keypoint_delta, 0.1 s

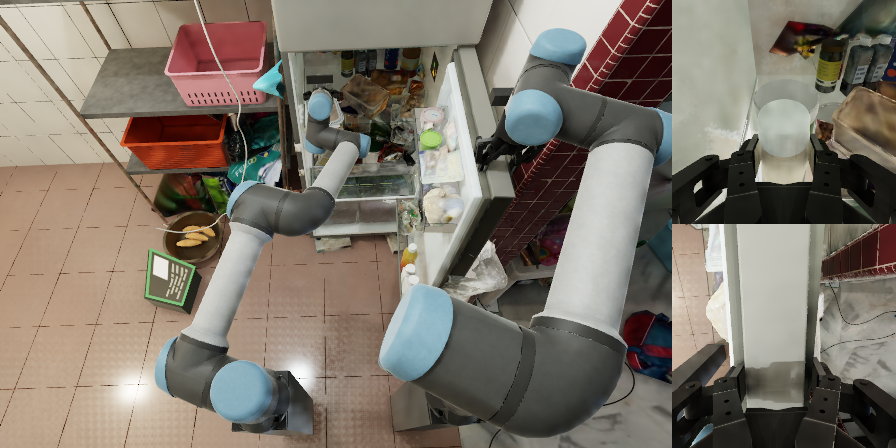R 347 640 526, 1 100 -3, 100 -1 -3, 50. L -76 924 1148, -3 50 87, 100 -1 3, 39. Camera 1073, -2 86 52, 100 2 0

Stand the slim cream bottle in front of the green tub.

R500500500518500499482500501 L497515501527501501473502499
